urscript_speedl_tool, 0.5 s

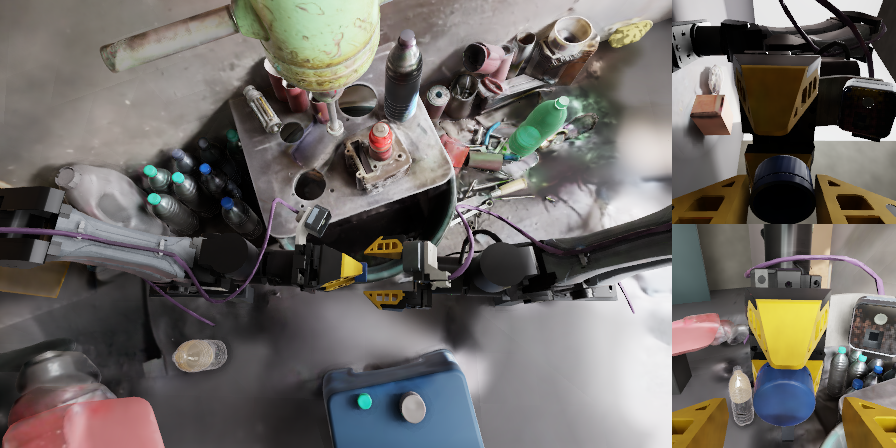R -3 604 104, -100 0 5, 5 -1 100, 54. L -28 601 108, 100 -1 -5, -1 -100 0, 29. Camera 812, -9 95 29, 100 9 0

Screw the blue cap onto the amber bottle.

speedl(in_tool([-0.001, 0.000, 0.001, 0.00, 0.00, 0.00]), a=5) # right
rq_move(109) # right
speedl(in_tool([0.000, 0.000, 0.000, 0.00, 0.00, 0.00]), a=5) # left
rq_move(204) # left
